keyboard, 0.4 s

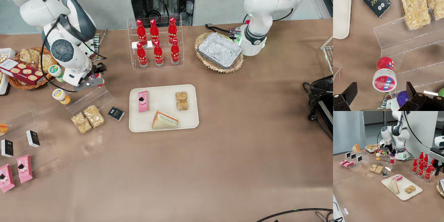R -396 847 535, -11 94 32, -94 0 -33, 88. Camera 1054, -4 93 37, 100 4 0

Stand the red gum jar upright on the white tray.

> a3 r3 w6 q1
